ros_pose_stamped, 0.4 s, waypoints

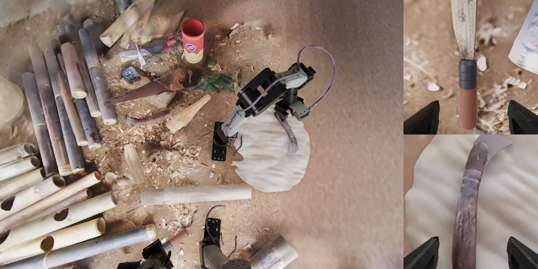R -302 -362 113, -29 46 -84, 80 60 5, 57. L 201 265 106, 4 1 -100, 62 -78 2, 57. Camera 68 -5 940, 3 -26 -96, -99 -11 0
right_pose: {position: {x: -0.3024, y: -0.3618, z: 0.1126}, orientation: {x: -0.423, y: -0.861, z: -0.146, w: 0.242}}
right_gripper: {position: 0.0573}
left_pose: {position: {x: 0.2010, y: 0.2646, z: 0.1064}, orientation: {x: 0.943, y: 0.331, z: 0.022, w: 0.004}}
left_gripper: {position: 0.0573}

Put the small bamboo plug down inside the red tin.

right_pose: {position: {x: -0.2070, y: -0.4669, z: 0.1408}, orientation: {x: -0.117, y: -0.967, z: -0.053, w: 0.222}}
right_gripper: {position: 0.0580}
left_pose: {position: {x: 0.1945, y: 0.2654, z: 0.0925}, orientation: {x: 0.944, y: 0.331, z: -0.001, w: 0.002}}
left_gripper: {position: 0.0567}
